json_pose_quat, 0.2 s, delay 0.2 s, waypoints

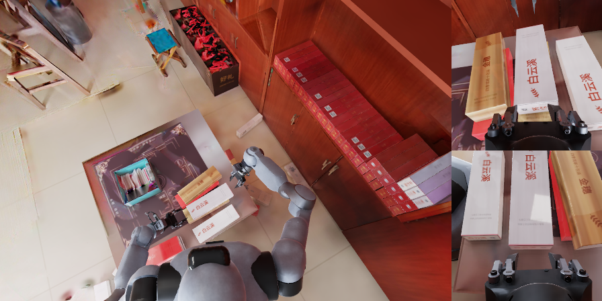R 476 -109 130, -18 38 -90, 90 43 0, 53. L 332 193 128, 40 -59 -70, -89 -41 -17, 53. Camera 45 -45 1581, 41 -3 -91, -11 -99 -2
{"right": {"position": [0.476, -0.109, 0.130], "rotation": [0.185, -0.520, -0.825, -0.117], "gripper": 0.053}, "left": {"position": [0.332, 0.193, 0.128], "rotation": [0.139, 0.758, -0.524, 0.363], "gripper": 0.053}}

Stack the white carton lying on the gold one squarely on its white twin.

{"right": {"position": [0.473, -0.106, 0.086], "rotation": [0.186, -0.522, -0.825, -0.116], "gripper": 0.052}, "left": {"position": [0.333, 0.188, 0.084], "rotation": [0.140, 0.760, -0.523, 0.358], "gripper": 0.052}}
